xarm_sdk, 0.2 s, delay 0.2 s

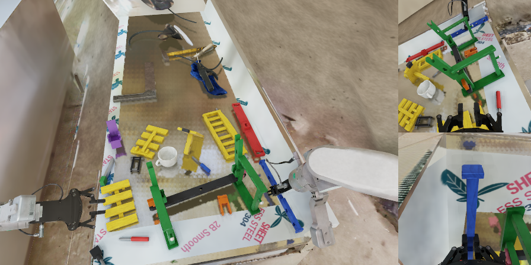R 452 -212 50, 34 1 -94, -11 99 -2, 9. L 430 264 140, 18 -90 -40, -92 0 -40, 18. Camera 121 71 694, 68 -10 -73, -15 -99 0
right.set_servo_cartesian([452.3, -211.8, 50.4, -178.6, 19.6, -173.4])
right.set_gripper_position(112)
left.set_servo_cartesian([430.3, 263.7, 139.8, -134.7, -55.7, -129.7])
left.set_gripper_position(215)

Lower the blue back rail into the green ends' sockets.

right.set_servo_cartesian([453.1, -211.6, 67.6, -178.7, 19.8, -173.3])
right.set_gripper_position(0)
left.set_servo_cartesian([430.0, 263.7, 139.8, -134.8, -55.6, -129.6])
left.set_gripper_position(207)
